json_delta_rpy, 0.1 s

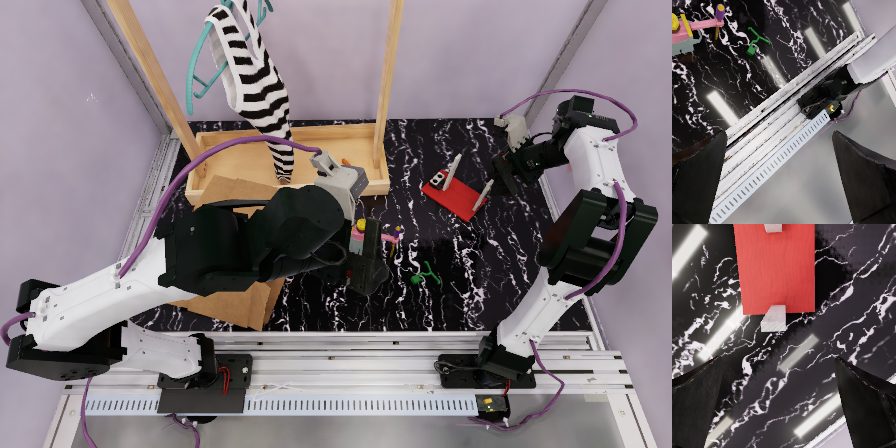R 411 -389 153, 39 39 -83, 70 -71 -1, 88. L 113 -23 347, 45 -67 -60, -55 -73 41, 88. Camera -118 7 853, 51 2 -86, 0 -100 -2

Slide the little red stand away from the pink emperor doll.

{}
